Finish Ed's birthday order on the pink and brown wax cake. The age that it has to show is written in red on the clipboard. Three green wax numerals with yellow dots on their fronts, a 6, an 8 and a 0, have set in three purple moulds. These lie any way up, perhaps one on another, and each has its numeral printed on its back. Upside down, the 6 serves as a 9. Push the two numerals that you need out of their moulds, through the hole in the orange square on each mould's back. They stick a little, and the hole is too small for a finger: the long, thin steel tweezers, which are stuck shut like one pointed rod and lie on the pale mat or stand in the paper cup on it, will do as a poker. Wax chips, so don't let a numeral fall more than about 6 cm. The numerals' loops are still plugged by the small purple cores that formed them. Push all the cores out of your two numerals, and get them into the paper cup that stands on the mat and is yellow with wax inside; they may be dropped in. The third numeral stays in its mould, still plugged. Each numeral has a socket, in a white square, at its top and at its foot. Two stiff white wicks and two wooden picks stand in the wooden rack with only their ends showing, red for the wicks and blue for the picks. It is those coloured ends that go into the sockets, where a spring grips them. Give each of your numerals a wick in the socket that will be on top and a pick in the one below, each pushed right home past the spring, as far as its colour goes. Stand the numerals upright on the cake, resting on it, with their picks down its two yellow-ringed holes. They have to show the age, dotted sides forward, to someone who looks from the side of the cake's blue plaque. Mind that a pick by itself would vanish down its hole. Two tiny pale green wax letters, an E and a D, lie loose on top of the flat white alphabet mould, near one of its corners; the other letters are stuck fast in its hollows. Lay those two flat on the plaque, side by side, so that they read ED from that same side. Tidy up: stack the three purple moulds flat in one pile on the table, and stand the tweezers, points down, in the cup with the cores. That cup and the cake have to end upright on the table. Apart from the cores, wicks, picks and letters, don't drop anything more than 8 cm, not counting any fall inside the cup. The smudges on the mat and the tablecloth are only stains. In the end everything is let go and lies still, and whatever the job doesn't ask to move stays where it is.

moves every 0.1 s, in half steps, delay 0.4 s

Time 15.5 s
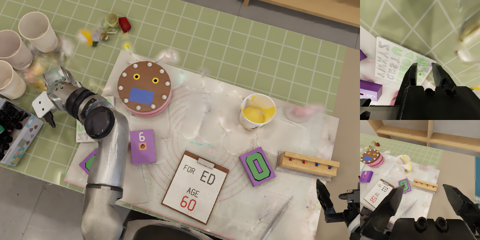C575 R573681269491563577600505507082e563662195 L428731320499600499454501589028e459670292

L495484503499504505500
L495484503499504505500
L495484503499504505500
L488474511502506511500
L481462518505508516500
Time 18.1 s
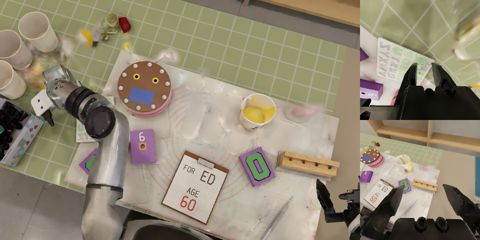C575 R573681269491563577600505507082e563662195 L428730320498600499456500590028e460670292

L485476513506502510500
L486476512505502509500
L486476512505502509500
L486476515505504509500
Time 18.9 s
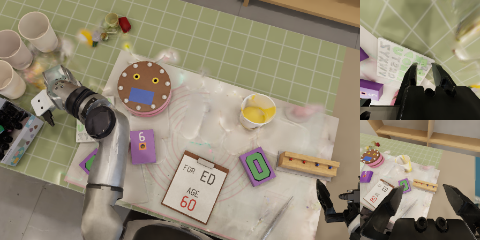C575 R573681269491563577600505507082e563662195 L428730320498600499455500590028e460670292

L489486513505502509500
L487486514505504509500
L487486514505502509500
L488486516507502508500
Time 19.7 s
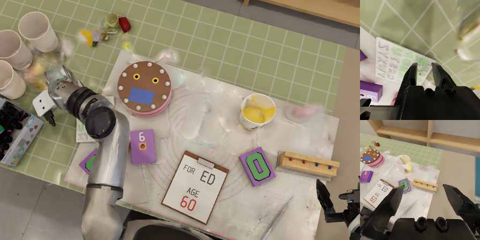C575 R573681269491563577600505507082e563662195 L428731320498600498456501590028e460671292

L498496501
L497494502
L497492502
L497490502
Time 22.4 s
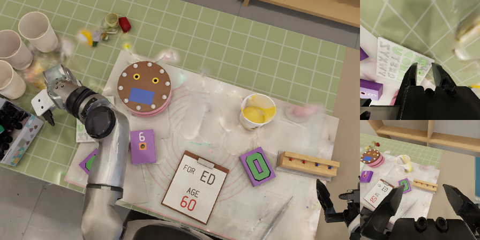C575 R573681269491563577600505507082e563662195 L428730320498600499455500590028e460670292

L486476512503502510500
L485476513504502511500
L487476514506504510500
L485476513506504510500
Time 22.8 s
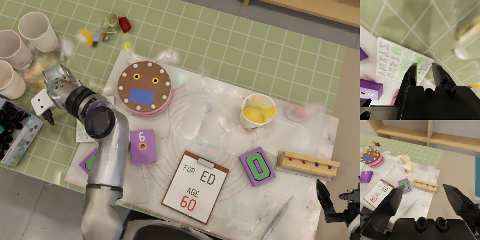C575 R573681269491563577600505507082e563662195 L428730321498600499456500590028e460670292

L485476513505502509500
L485474513505502509500
L485474513505504509500
L486476512505504509500
L486476512505504509500
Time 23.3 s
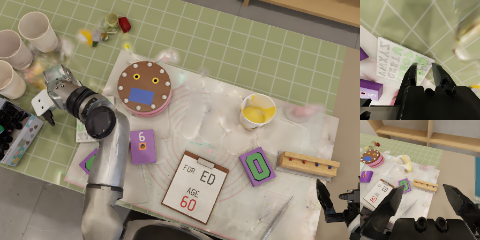C575 R573681269491563577600505507082e563662195 L428730321498600499456500590028e460670292

L489478513505500509500
L492480514505500509500
L490484515505500509500
L489484513505502509500
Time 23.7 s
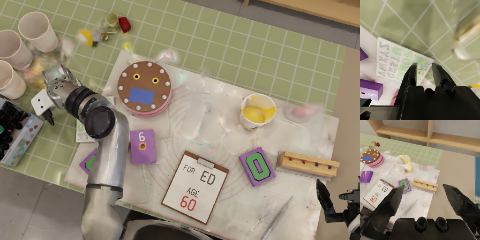C575 R573681269491563577600505507082e563662195 L428730321498600499456500590028e460670292

L487486514505502509500
L487486514505502509500
L488486516507502508500
L488486516507504508500
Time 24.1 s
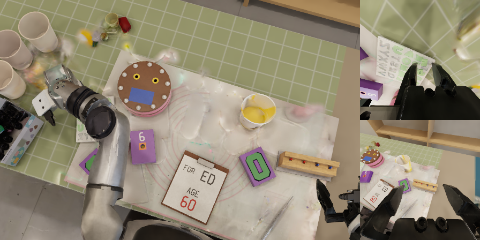C575 R573681269491563577600505507082e563662195 L428731320498600498455501589028e460670292

L500500500500500500500
hold
hold
L497494502
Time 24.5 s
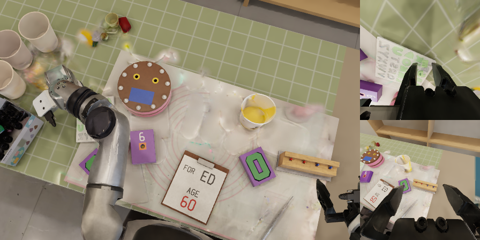C575 R573681269491563577600505507082e563662195 L428731320498600498455501589028e460671292

L497492502
L497490502
L497488502
L497486502499504505500
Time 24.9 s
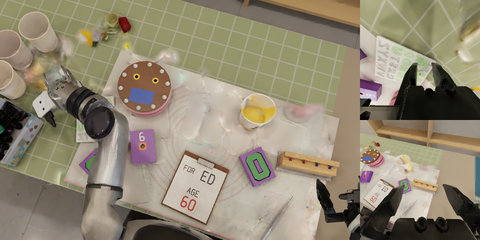C575 R573681269491563577600505507082e563662195 L428731320499600498454501589028e459671292

L495484503499504505500
L495484503499504505500
L495484503500504504500
L487474510502506511500
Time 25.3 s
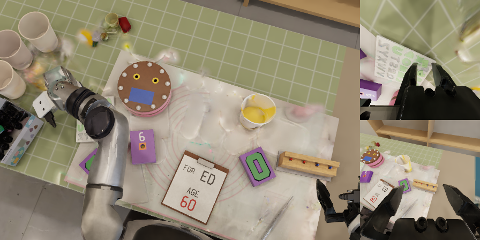C575 R573681269491563577600505507082e563662195 L428731320499600499453501588028e459670292

L481462518504508514500
L481464518505506516500
L482466520506506515500
L483472514506504510500
L483474514506502510500
L485474513506502510500
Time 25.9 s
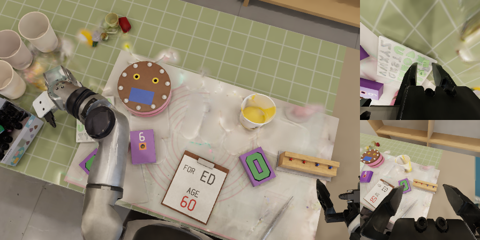C575 R573681269491563577600505507082e563662195 L428730320498600498455501589028e460670292

L485474513506502510500
L486474515506504510500
L486474515505504509500
L486474515506502510500
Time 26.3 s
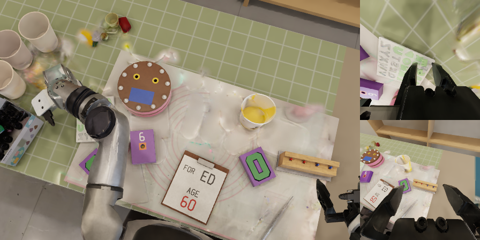C575 R573681269491563577600505507082e563662195 L428730320498600498455501589028e460670292

L486474515506504510500
L486476515506504510500
L485474513505504509500
L485474513505502509500
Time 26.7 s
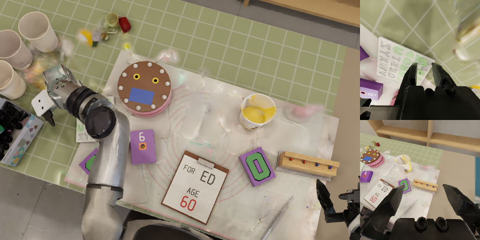C575 R573681269491563577600505507082e563662195 L428730320498600498455501589028e460670292

L485474513503502510500
L486476515504504511500
L486476515506504510500
L485476513506502510500
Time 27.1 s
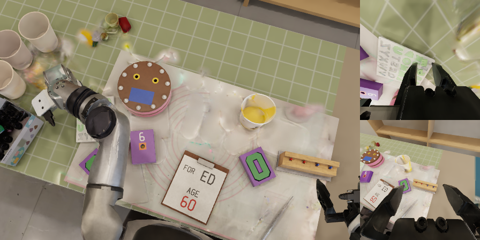C575 R573681269491563577600505507082e563662195 L428730320498600498455500589028e460670292

L484476512505502509500
L485476513503502510500
L485476513505504509500
L487476514506504510500
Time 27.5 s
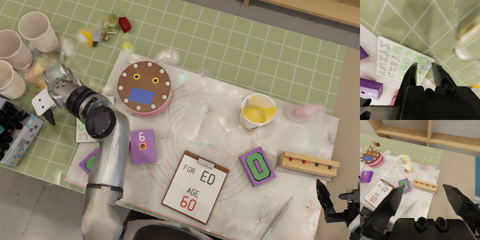C575 R573681269491563577600505507082e563662195 L428730320498600498455501589028e460670292

L486476512505504509500
L484476512504502511500
L485474513505502509500
L485476513504502511500
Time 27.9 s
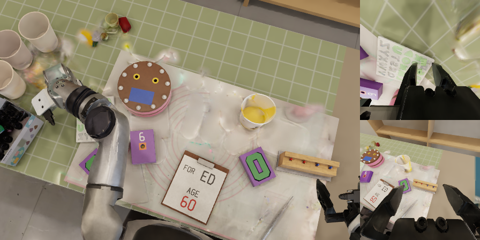C575 R573681269491563577600505507082e563662195 L428730320498600498455501589028e460670292

L485476513506502510500
L486476515506504510500
L485476513505504509500
L486474515505504509500
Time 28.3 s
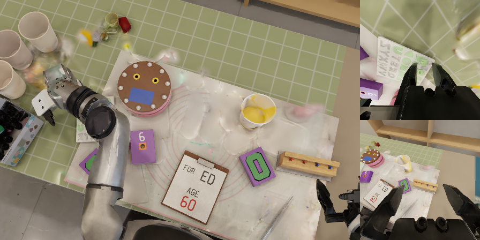C575 R573681269491563577600505507082e563662195 L428730320498600498455501589028e460670292

L485474513503504510500
L486476512503502510500
L485476513506502510472
L485476513506502510472
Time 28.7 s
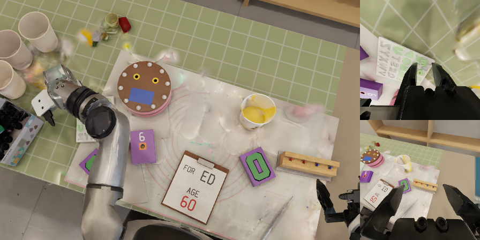C575 R573681269491563577600505507082e563662195 L428730320498600498455500589028e460670292

L486476512505504509485
L485476513505504509500
L486476515505504509500
L486476515506504510500
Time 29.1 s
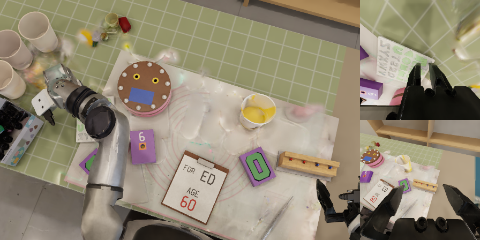C575 R573681269491563577600505507082e563662195 L428730320498600498454501589000e460670292

L486470512503502510500
L485462511503502510500
L495436515506496510500
L500414516509490511500
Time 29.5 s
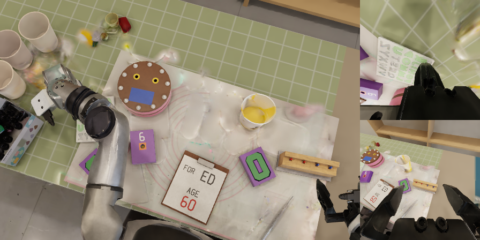C575 R573681269491563577600505507082e563662195 L428730321498600498455500589000e460669292

L530394524513466515500
L551386528517444518500
L572402528518430515500
L571422523518424508500
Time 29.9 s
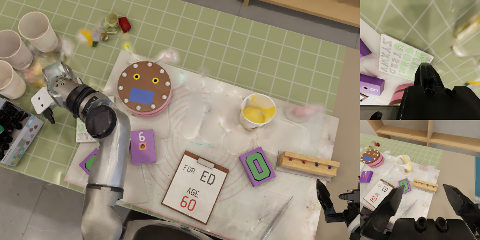C575 R573681269491563577600505507082e563662195 L431722322498600500451499587000e465665291

L576448516514428501500
L584462514512432497500e532484484
L581476508507440496500e517490490
L581488504501446495500
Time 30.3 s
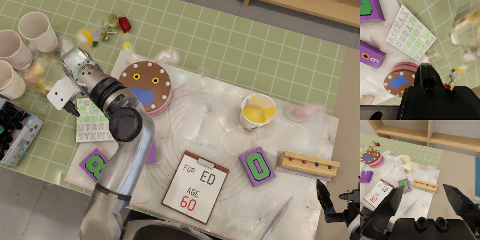C575 R573681269491563577600505507082e563662195 L444712324493600502427494568000e475659289

L564492502498458497500
L552490502501468497500
L530484508503480501500
L518482511506488503500e489488502
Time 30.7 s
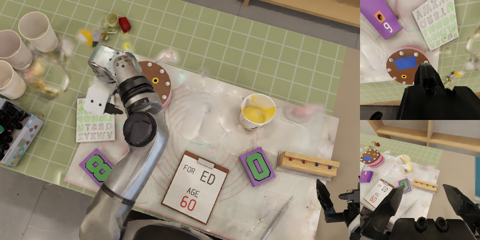C575 R573681269491563577600505507082e563662195 L459712323497600499407498536000e479660287

L504478514507496505500e491482501
L497476511508500507500
L492476514508502509500
L490476515509502508500
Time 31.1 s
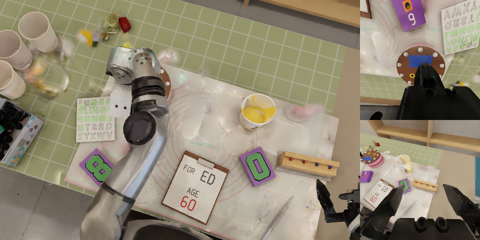C575 R573681269491563577600505507082e563662195 L468714321503600494402504520000e478662288

L489476518509502508500
L490478515509502508500
L493476516509502508500
L492478514509502508500
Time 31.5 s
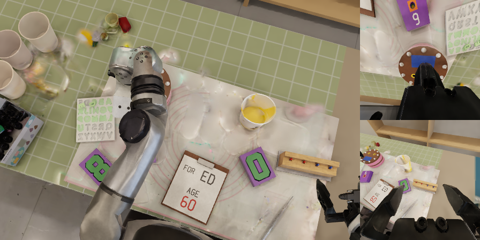C575 R573681269491563577600505507082e563662195 L468714321503600493402504520000e478662288

L492476514508502507500
L490476515508504507500
L491476517510502506500
L490476515509504508500
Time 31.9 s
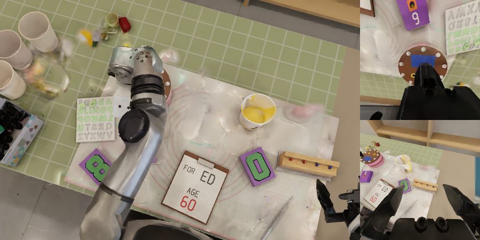C575 R573681269491563577600505507082e563662195 L468714321503600493402504519000e477662288

L490476515509502508500
L493476516510502506500
L493476516511502507500
L493476516510502506500
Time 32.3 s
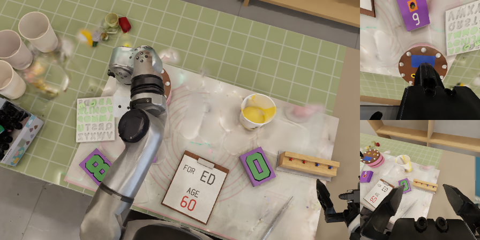C575 R573681269491563577600505507082e563662195 L468714321503600493402504519000e477662288

L494476517510502506500
L492474518510502506500
L494474517509504508500
L490476515509502508500
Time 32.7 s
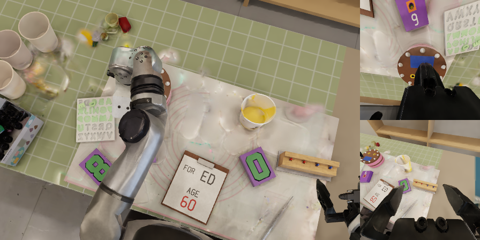C575 R573681269491563577600505507082e563662195 L468714321503600493402504519000e477662288

L487478514509502508500
L489478513509502508500
L493476516508502507500
L494474517510502506500
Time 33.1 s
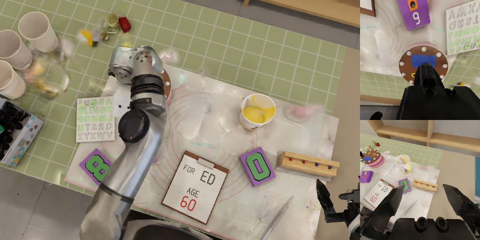C575 R573681269491563577600505507082e563662195 L468714321503600493402504520000e477662288

L492474518511502507500
L490478515509502508500
L493476516508502507500
L493476516508502507500
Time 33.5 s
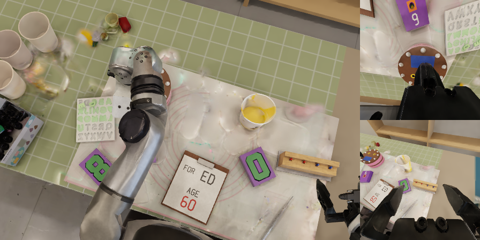C575 R573681269491563577600505507082e563662195 L468714321503600493402505520000e477662288

L492476514509502508500
L489478513509502508500
L490478515509502508500
L493476516510502506500
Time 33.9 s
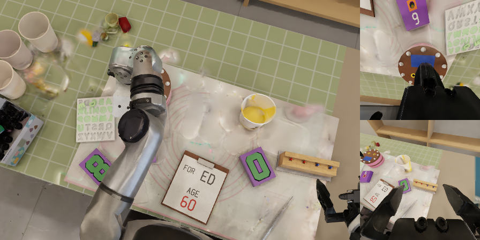C575 R573681269491563577600505507082e563662195 L468714321503600493402505520000e477662288

L494476517510504506500
L493476516510502506500
L494476517510502506500
L493476516510502506500
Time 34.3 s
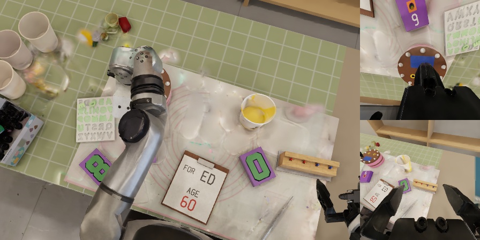C575 R573681269491563577600505507082e563662195 L468714321502600493402504520000e477662288

L488474516510506506528
L481472515510510506528
L467468515510522506520
L451464512509532508500
L432466510509542508500
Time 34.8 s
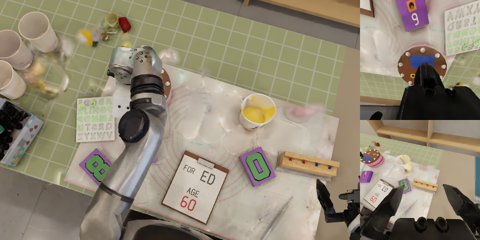C575 R573681269491563577600505507082e563662195 L468714321503600493402504520007e477661288

L420468509509550508500
L412476507508556507500
L411482506508558507500
L407492508508562507500
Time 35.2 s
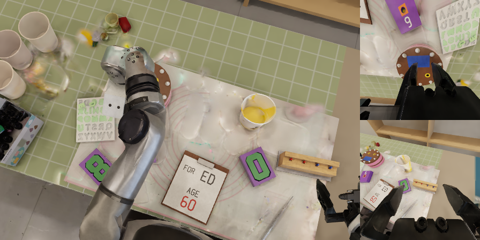C575 R573681269491563577600505507082e563662195 L463712321503600494406505534027e477657287

L406498509509564508500
L406508509509564508500
L406516506508564509500
L416518507508556509500e451530512
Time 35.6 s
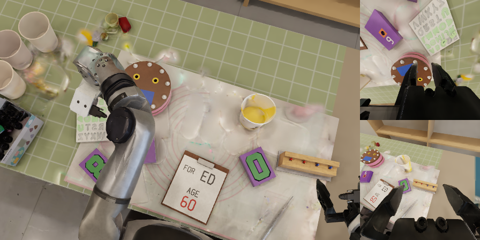C575 R573681269491563577600505507082e563662195 L449713320504600494421507561027e471654288

L430516511508550509500e459534510
L452502516508536509500
L465490520509522508500
L478482518509512508500
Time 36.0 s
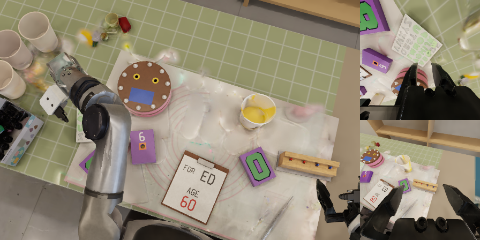C575 R573681269491563577600505507082e563662195 L433720319503600494449507586027e461657290

L480482514508506509500
L484480512505504509500
L483480510505502509500
L483480510505502509500
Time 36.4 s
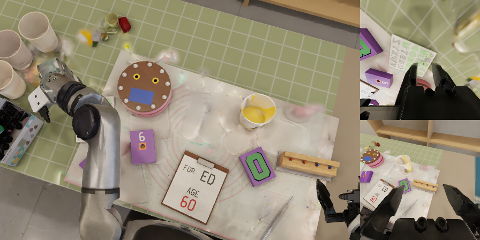C575 R573681269491563577600505507082e563662195 L430723319503600496460505591027e457660291

L483480510505502509500
L483480510503502510500
L483480510503500510500
L483480510503502510500
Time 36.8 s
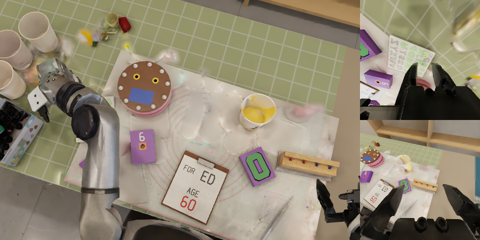C575 R573681269491563577600505507082e563662195 L430723320503600496461505592027e457660291

L484480509505502509500
L484480509505502509500
L484480509505500509500
L484478512506502510500
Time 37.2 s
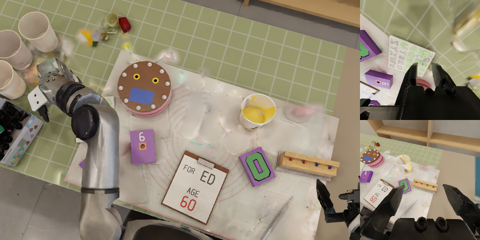C575 R573681269491563577600505507082e563662195 L430723320503600496461505592027e457661291

L484478512506502510500
L484478512505502509500
L484478512505502509500
L485478513505502509500
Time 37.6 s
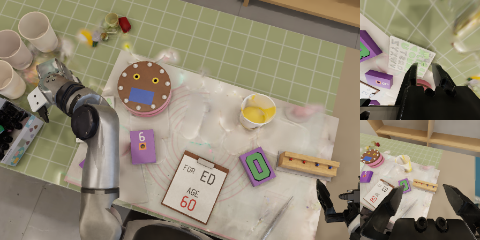C575 R573681269491563577600505507082e563662195 L430723319503600496460505592027e457661291

L486478512505502509500
L486478512505502509500
L485480511505502509500
L485480511505502509500
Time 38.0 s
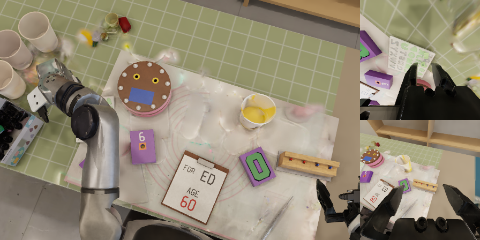C575 R573681269491563577600505507082e563662195 L429723320503600496460505592027e457661291

L485480511505502509500
L485480511505502509500
L485478511505502509500
L489482509504502507500
L492488507503500505500
L494492506
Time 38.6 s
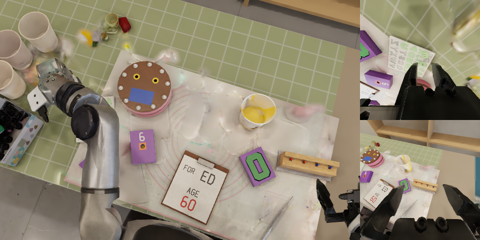C575 R573681269491563577600505507082e563662195 L429723320502600496461504592027e457660291

L496492505
L496500505
L496508505503502505500
L496516505503500505500
